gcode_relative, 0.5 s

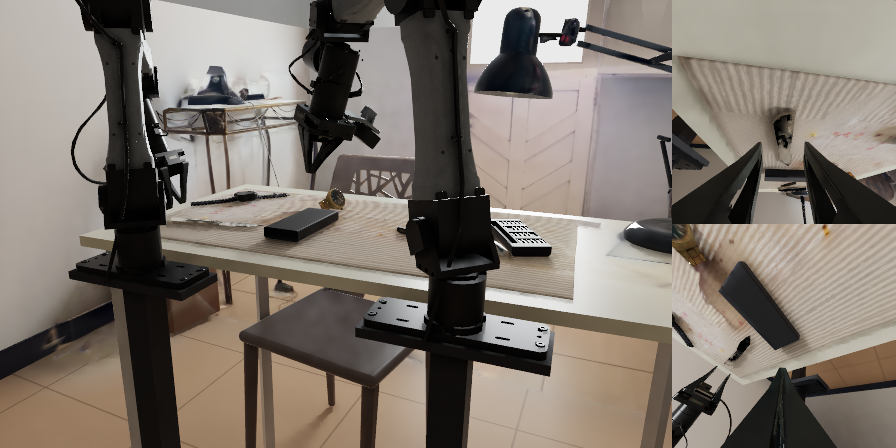R 236 64 135, -1 29 -96, -62 -75 -22, 0. L 231 364 49, 4 -35 -94, 99 13 -1, 45. Camera -556 -332 279, 88 39 -27, 41 -91 0

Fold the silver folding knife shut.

T2 G91 G1 X0.4 Y-2.2 Z-16.3 A0.0 B-0.2 C0.5 S44.2
